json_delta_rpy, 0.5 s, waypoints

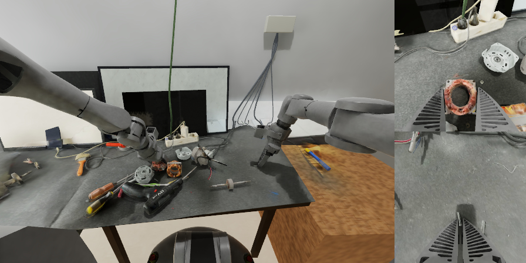R 398 -299 18, 7 19 -98, 93 -36 -1, 7. L 390 218 33, 54 -5 -84, -10 -99 0, 71. Base. Camera -243 22 563, 87 0 -48, 1 -100 1

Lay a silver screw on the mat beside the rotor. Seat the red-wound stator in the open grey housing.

{"right": {"position": {"x": 1.7, "y": 4.4, "z": 2.3}, "rotation": {"roll": 0.2, "pitch": -0.5, "yaw": 0.7}, "grip": 0.00}, "left": {"position": {"x": -0.5, "y": -0.2, "z": -0.3}, "rotation": {"roll": 0.0, "pitch": 0.1, "yaw": -0.1}, "grip": 0.25}, "base": {"forward": -0.1, "left": -0.1, "turn_left": 0.0}}
